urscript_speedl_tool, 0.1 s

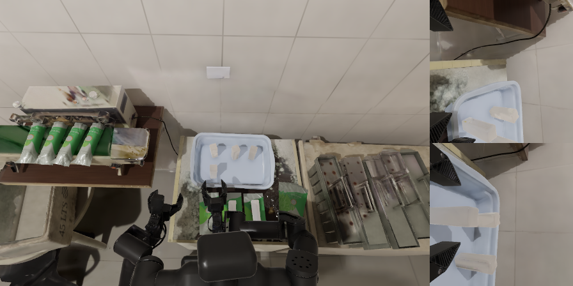R -12 1187 386, -7 26 96, 100 1 7, 77. L -221 1108 309, 10 57 81, 99 3 -14, 103. Camera 1340, 0 89 46, 100 0 0

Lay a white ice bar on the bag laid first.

speedl(in_tool([-0.047, 0.006, 0.091, -0.09, -0.04, -0.05]), a=5) # right
rq_move(61) # right
speedl(in_tool([0.000, 0.000, 0.000, 0.00, 0.00, 0.00]), a=5) # left
rq_move(0) # left
